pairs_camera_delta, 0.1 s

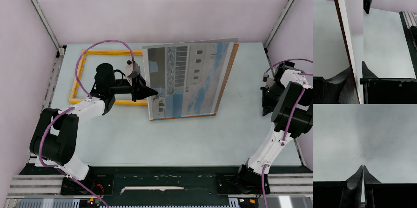R 489 38 1033, 2 46 89, 98 16 -11, 0. L -5 -51 882, 100 -6 6, 8 79 -61, 8. Camera 946, -1 -50 -86

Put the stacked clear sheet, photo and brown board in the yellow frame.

L: position x=-3 y=-12 z=-2 rotation rx=+7.6 ry=+1.4 rz=-1.1 grip=-8
